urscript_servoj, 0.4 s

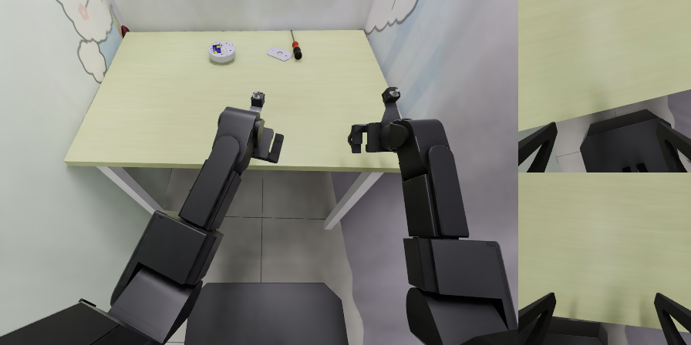R joints -13 11 -2 -92 -12 6 68, 599 -262 80, 60 5 -80, 8 -100 -1, 99. L joints 18 3 -24 91 2 9 -86, 564 42 82, 37 -10 -92, -27 -96 0, 99. Torso joints 60. Base. Camera 218 27 556, 50 0 -86, 0 -100 0
servoj([-0.2265, 0.1856, -0.0414, -1.5978, -0.2170, 0.1060, 1.1934]) # right
rq_move(1) # right
servoj([0.3207, 0.0532, -0.4198, 1.5810, 0.0330, 0.1636, -1.5065]) # left
rq_move(2) # left
set_torso([0.060])
set_base([0.000, 0.000, 0.0000])

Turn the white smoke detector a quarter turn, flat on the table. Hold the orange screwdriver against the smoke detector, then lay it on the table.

rq_move(2) # right
set_base([0.019, 0.006, 0.0000])
